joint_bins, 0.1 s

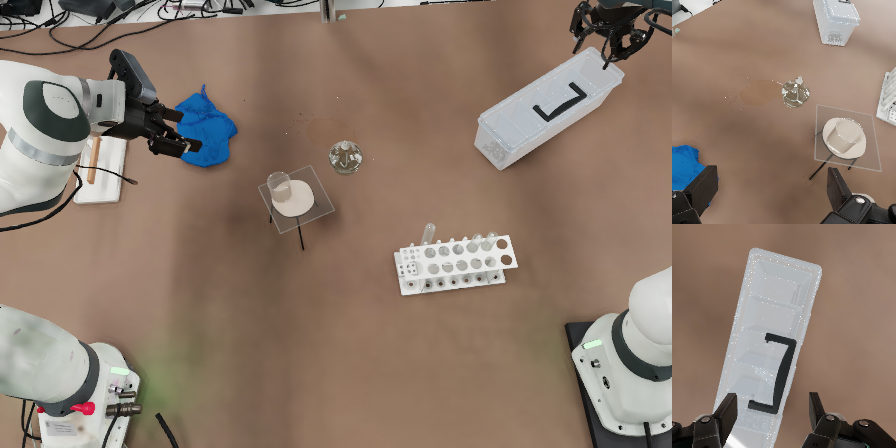R joints 8 3 -8 -119 0 123 42, 559 -529 250, -1 0 -100, -68 -73 1, 64. L joints -23 -26 0 -157 -64 145 87, 404 285 281, 23 -66 -72, -87 -48 15, 88. Camera -214 28 1117, 44 -1 -90, -6 -100 -2

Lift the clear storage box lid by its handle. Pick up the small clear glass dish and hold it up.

129 129 128 125 128 131 135 186 121 131 131 126 111 128 151 254
